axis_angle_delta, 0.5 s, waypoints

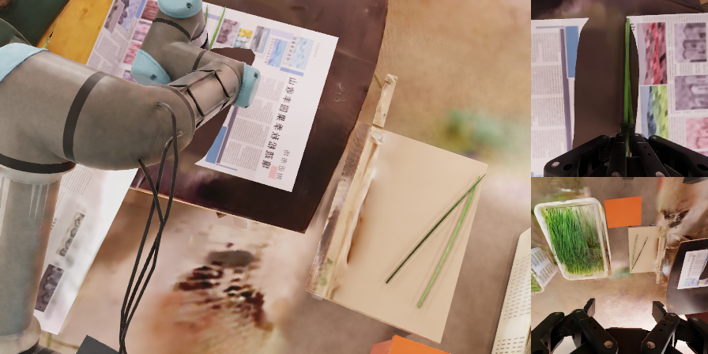R 380 -329 598, 47 4 -88, -2 100 3, 88. L 658 477 32, 0 0 -100, -13 99 0, 6. Camera 163 53 1363, 25 13 -96, 46 -89 0

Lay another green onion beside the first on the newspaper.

right gripper: 8.8
left position: -0.2 0.5 -0.3; rotation: 0.43 0.90 0.03 0.2; gripper: 0.5
